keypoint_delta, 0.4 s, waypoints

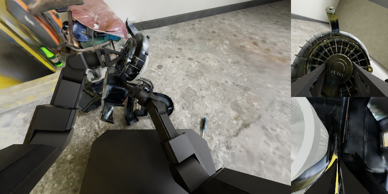R -108 342 277, -81 -39 43, -55 77 -33, 6. L -114 245 360, 91 9 40, 38 -53 -76, 65. Base. Camera 751, 0 87 50, 100 0 0

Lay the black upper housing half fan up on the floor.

R500502499496504498503495502 L500500500484522532516478468 B505487515
